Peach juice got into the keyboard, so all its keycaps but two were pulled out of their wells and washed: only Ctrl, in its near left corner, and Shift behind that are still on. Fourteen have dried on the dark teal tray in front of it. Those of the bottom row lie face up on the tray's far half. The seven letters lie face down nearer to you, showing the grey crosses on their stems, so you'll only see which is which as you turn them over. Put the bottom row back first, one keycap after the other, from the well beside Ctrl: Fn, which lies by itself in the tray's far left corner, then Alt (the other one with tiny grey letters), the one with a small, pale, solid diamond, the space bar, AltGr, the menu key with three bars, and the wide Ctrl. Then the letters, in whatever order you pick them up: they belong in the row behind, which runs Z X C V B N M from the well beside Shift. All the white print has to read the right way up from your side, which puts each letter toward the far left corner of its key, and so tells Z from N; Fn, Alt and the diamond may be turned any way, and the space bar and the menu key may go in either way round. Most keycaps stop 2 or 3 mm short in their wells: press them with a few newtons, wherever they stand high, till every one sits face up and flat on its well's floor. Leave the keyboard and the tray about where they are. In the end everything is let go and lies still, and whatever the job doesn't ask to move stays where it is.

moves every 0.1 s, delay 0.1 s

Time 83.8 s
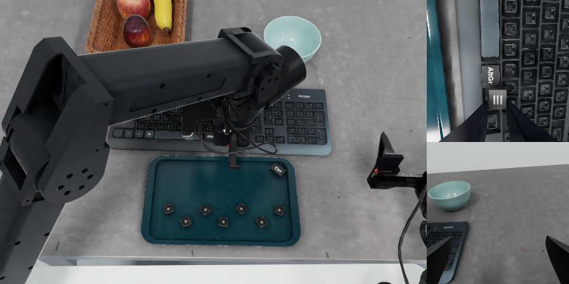C561 R581622322500525597600507498088 L508652342487596524510477597014

hold
hold
hold
hold
L501503499
L502505498
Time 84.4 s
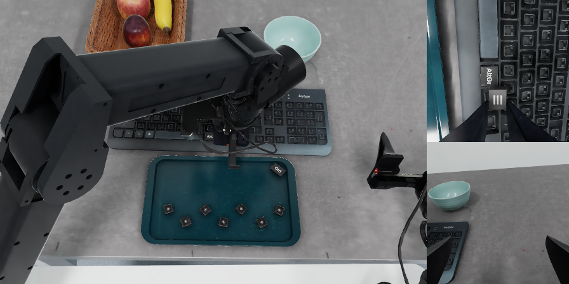C561 R581622322500525597600507498088 L508652342487596525510477597014

L502505497
L501505497
L501505497
L501503497
L503502498
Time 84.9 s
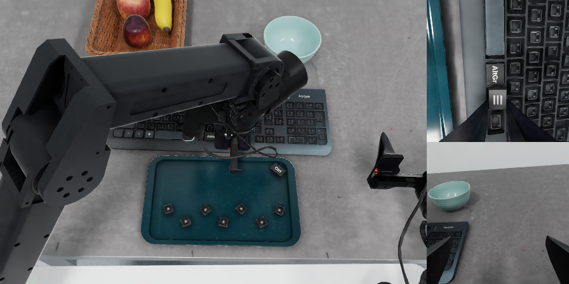C561 R581622322500525597600507498088 L509653341487596525510476597014

L505502499
L503502499
L500503499
L499503499
L499502499
